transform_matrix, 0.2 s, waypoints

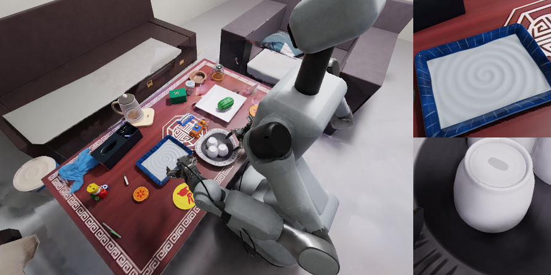R 229 -9 65, 36 61 -70, 86 -50 1, 100. L 310 334 262, 81 -20 -55, -26 -97 -4, 100. Camera -49 535 1035, 36 -43 -83, -76 -65 0
right matrix: 0.350 0.863 0.363 0.229 0.610 -0.505 0.610 -0.009 0.710 0.008 -0.704 0.065; gripper: 0.100
left matrix: 0.523 -0.258 0.812 0.310 -0.171 -0.965 -0.197 0.334 0.835 -0.035 -0.549 0.262; gripper: 0.100

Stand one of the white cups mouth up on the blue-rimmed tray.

right matrix: 0.355 0.862 0.361 0.238 0.611 -0.506 0.609 0.004 0.708 0.004 -0.707 0.050
